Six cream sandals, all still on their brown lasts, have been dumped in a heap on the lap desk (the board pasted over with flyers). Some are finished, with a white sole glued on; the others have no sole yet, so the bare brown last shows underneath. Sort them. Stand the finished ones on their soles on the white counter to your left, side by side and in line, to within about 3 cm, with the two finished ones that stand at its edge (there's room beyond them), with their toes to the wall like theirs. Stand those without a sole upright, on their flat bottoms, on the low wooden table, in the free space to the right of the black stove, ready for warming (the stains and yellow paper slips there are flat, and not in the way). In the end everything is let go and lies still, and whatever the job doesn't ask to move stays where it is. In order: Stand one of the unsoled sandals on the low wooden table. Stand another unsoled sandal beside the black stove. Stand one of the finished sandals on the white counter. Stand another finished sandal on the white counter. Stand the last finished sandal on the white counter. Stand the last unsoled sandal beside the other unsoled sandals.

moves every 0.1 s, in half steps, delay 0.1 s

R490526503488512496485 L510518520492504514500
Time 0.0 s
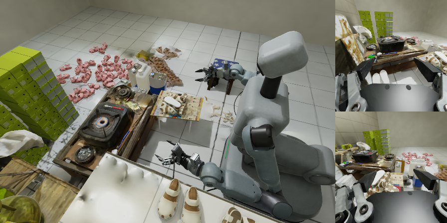C550 R551714516404525511511501599102e700725470 L490713366423525558560499580101e631728300

R482552507476522495485 L520536540484506528500
R471558499472518491489e477518511 L532554554484508528500
R467558501470514487500e480502547 L531550553486508529500
R461558506471500481500 L526546549486508529500
R455554507472490477500 L523544547486506529500
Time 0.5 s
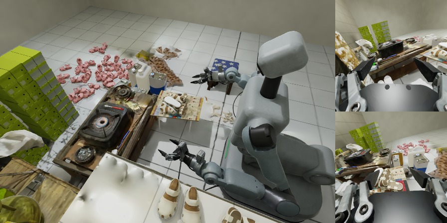C550 R545726518408537516525521594087e695726476 L495720375421511560560527575101e640726303

R455546517478484476500e479398676 L521540545487506530500
R456542515481480476500 L521540545487506530500
R459540522481478476500 L516540546484504528500e494508505
R459534522479476477500e436378627 L510536550483506530500e483512503
R462534524481476476500e426364617 L507532558481508529500
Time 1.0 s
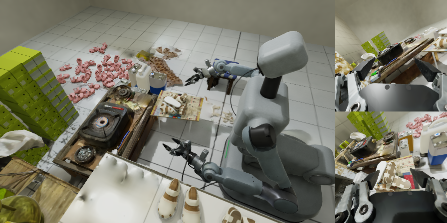C550 R534736518417555489514538591087e686705512 L499728387422496563551555566101e642727306

R464536525483478475500 L500534557478506526500
R468534523481480476500 L492524561477504525500
R471530523478480476500e393386560 L485520564475504524500e451528506
R475528521472480474500e376370553 L478516566473504520500e443526500
R480530527468480469500e348348547 L476514567471504516500
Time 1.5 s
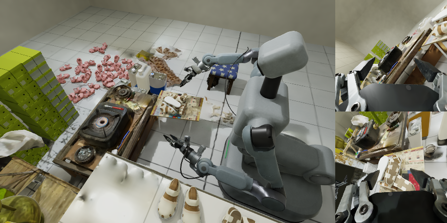C550 R525743517431563465504551586087e666681532 L498735402426493567537579549101e634733309

R496526539462486464500e337322536 L471506566473504513500
R510520550457492458500e322298525 L467504565473502510500
R518508573470498463500e348306514 L479500539484500505500
R538496593473510463500e379308505 L482496534486502505500
R551484612477520463500e409312495 L477502535482500504500
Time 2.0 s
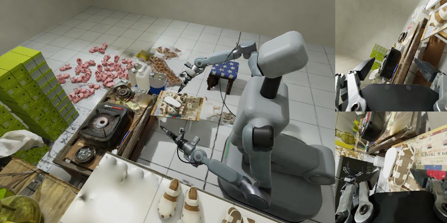C550 R522750505444560442502570571087e648670536 L491737415428502569530591529101e621740313

R559478616482524467500e434330488 L475496537484500505500
R551478610491524476500e455362484 L488498523492502501500
R545480591494522481500e478398486 L490500517493502500500
R537490555495516486500e493440490 L485502516489500502500
R522498514493510492500 L486498519490500503500
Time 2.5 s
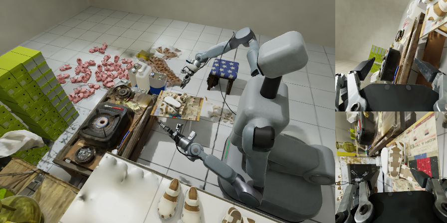C550 R530747517448562441522577560087e637647535 L487737421428508569528594518101e613743315

R515502496494506495500 L490500517492500501500
R514500495494504495500e489478494 L490502513493500500500
R514500495494504495500e479472492 L490500513494502501500e474500498
R512502497496504495500 L490498513493500502500e474500498
R512502497496504495500 L492502511492500501500
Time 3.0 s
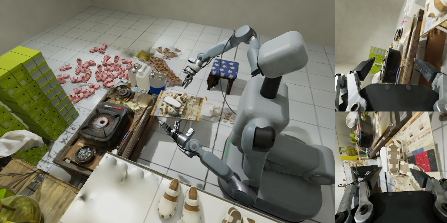C550 R533747517447561440528579555087e635642534 L484737425428512568527596512101e607744316

R508500496e488486496 L497500508
Re485488496 L498498503
hold
hold
hold
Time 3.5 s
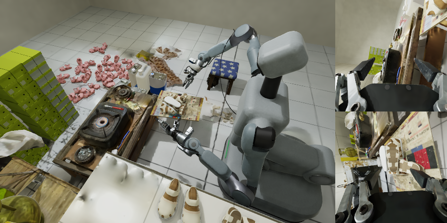C550 R535747517448561440531579553087e633640533 L483737426428513568527596509101e603744317

hold
R476514492497500500500 L482502521484502501500
R452528484 L462500541470502503500
R445538480 L452488552467504508500
R448538479499500502500e415512484 L455492551465508507500
R453540476e419514482 L455496544464508505500
R460546473 L454492538464508505500
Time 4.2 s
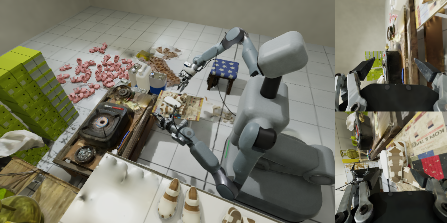C550 R523753512447558439529581551087e619643532 L474738436430530564524595481101e584744323

R467542473 L458494536464510505500
R469534472 L457494535464512505500
R478526479 L457496531464512505500
R483520483 L458496526464512505500
R488514489 L461498526464512505500
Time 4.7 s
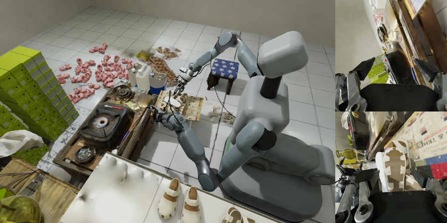C550 R515762505447559439530580551087e608647529 L464737444434548558517584449101e559738332

R492510491 L461496526465512504500
R494506498500500500460 L463498523463512503500
R497502500500500500460 L463498520465514504500
R499500502500500500460 L466498519465514504500
R500502500500500500460 L464500518463514503500
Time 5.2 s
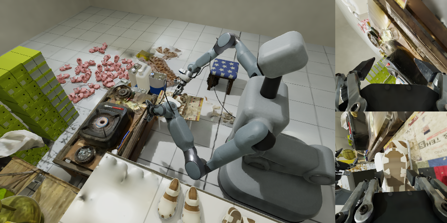C550 R514763504447559439530581551056e606649528 L455737449438563547506563423101e542726343

R500502500500500500460 L467496518465516504500e443438537
R500502500500500500460 L469496512466516502500e447436531
R500502500500500500460 L470498507465516504500
L472498511465516504500
R505490496 L480498510466518502500
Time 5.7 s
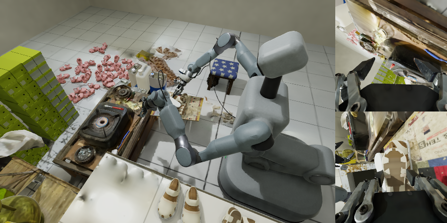C550 R514763504447559439530581551056e607648529 L447736453442574533492536407101e529712352

R509478494 L482494507469520502500e460424517
R515454494 L485492504472520501500e461420506
R515442494e547468510 L482490497474518505500
R510444493e546472509 L488494499480514503500
R503466492 L498500503490508500500e483456500
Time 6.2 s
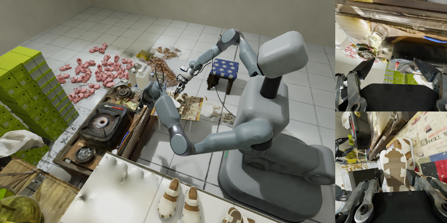C550 R517756503447560439531580552056e613643530 L444734455445580523475511404101e521697357

R499470494 L500498500493506500500e483450490
R501470498 L496494492489508502500
R499468502 L500496497492508501500
R500476500 L502498501494508501500e489462492
R500480500 L503500502496508499500e487452490
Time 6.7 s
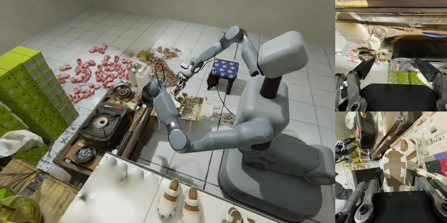C550 R517749502447559439530580552056e617639530 L444734455446582521468504405101e518689357

R500480500e498482493 L495494494493504502500
R500480500e496482492 L498498493494504501500
R500482500 L503500500496506499500e492462497
R498484499 L502498501496504499500e491452496
R498488499 L495494494
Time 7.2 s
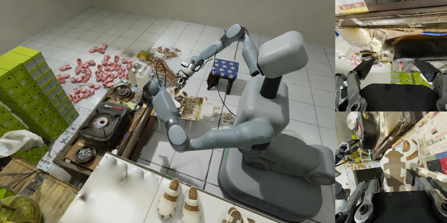C550 R517745502447559439530580552056e617636529 L445733455447582521463500407101e516681355

R500494500
hold
hold
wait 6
R476486502492508511490 L504494498490514500471
R451472506485516524490 L510488497480526500471
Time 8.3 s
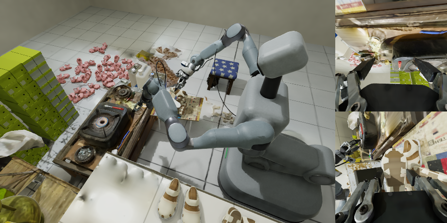C550 R516743502445557439529582550056e618636529 L445733454448583520461497408098e516676355

R444470508484520528490 L516480492482530501478
R442468507483520530490 L526478492484532498494e495382476
R444468506483520530490e525560521 L530476483484534498500e503332475
R444470506483520530490e526570522 L523466472483536503500
R441466509483520530490 L532472467487536500500
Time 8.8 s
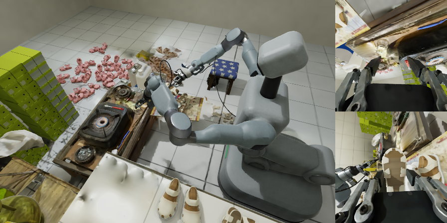C550 R502735504424531444514593533056e621647533 L452729454456587523436488424073e516653352

R441464506483520530490 L541474465488536499500
R444468506483520530490e498568506 L545474466490536497500e544380491
R446470502483518530490e499580504 L549472467491536496500e544398491
R443468510483520530490 L548472476500532493500
R440466510483522530490 L549476484508530489500
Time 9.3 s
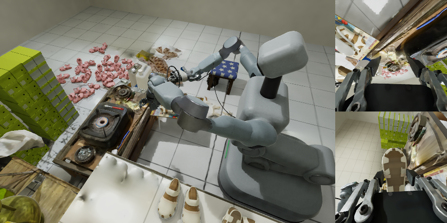C550 R488726506410500457492598517056e621664535 L464722448469590531414487450073e524625348

R442468502483520530490e490596490 L535486503520516483500e511490466
R444468508483520530490 L521488528527504480500e506494485
R444466511483522530490 L504494528529498481500
R443466510483522530490e471602466 L501498528530496480500
R465482507489512519490 L503500532530494480500e491522488
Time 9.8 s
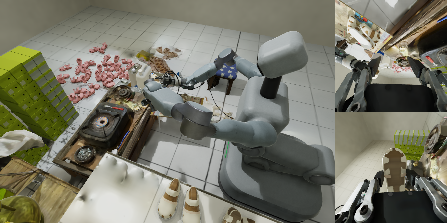C550 R473717508407471476469595506056e616684531 L471719452486584552410511458073e525624339

R488496506495504506490 L504496538531494481500e492518494
R500500510 L500500530529494481500
R499498504e520526497 L500504527530494480500
Re524534495 L501500533533494479500
R501498508 L503500537531494481500
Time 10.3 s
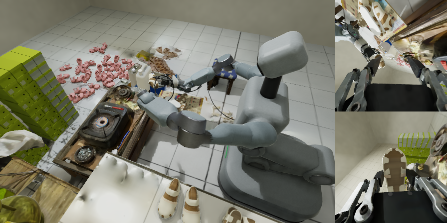C550 R470716508409465480464593504056e615693528 L472717461497567574416539461073e522633336

L501500536530494480500
L503498537530494480500
Re523536492 L499498534530494480500
Re527540490 L502500534531494478500
R501500506 L499502534533492479500
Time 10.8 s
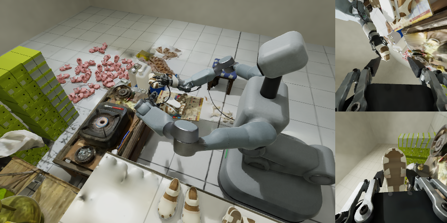C550 R470716508408465480464593504056e618697527 L473716470503544590428563472073e519645335

L499502534531492481500
L500504520517496487500
Re519532491 L501502518514498491500
Re520534490 L501492526520498490500
R501500506 L505502524518496486500
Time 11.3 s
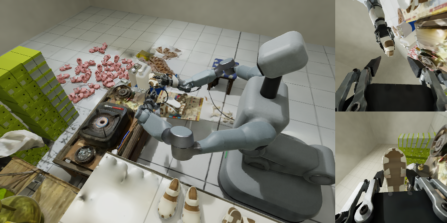C550 R470716508408465480464593504056e620701526 L473715476503523597438577484073e516656336

L502504514509498492500
L500498513509498494500e498530503
Re513522492 L500496517513498492500e499536504
Re514524491 L504502515514498491500
L501502516513498492500
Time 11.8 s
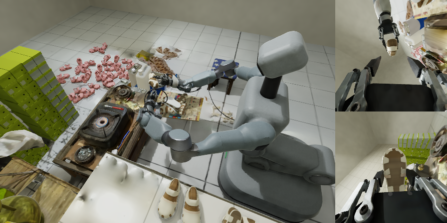C550 R470716509408465480464593504056e621704525 L473715480502511599445583492073e516664338

L501498516512498494500
L500500510506498495500
L501500506
L500498503
hold
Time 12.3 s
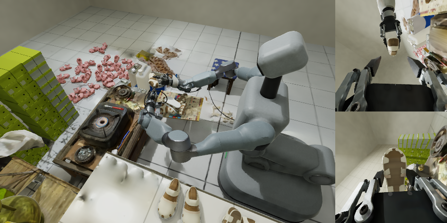C550 R470716509408465481463593504056e622705524 L473715482501505600448586496073e516669340

hold
hold
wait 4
L505506526499506504500
L511512553498510506500
L511512566498508506500
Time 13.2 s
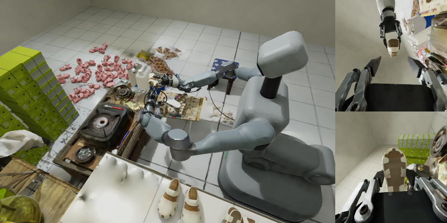C550 R470716509408465480463593504056e622705524 L474716486504505600447585498073e515669343

L502510561
L500506554
Re508514493 L500504550
Re508516493 L498502536
L497500528
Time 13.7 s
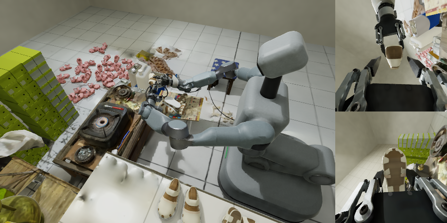C550 R470716508408465480464593504056e622706524 L476718501507506600445584498073e515673357

L497502518e502518514
L499500514e503518510
L498500506500502500460
L499500502500502500460
L496500499500500500460
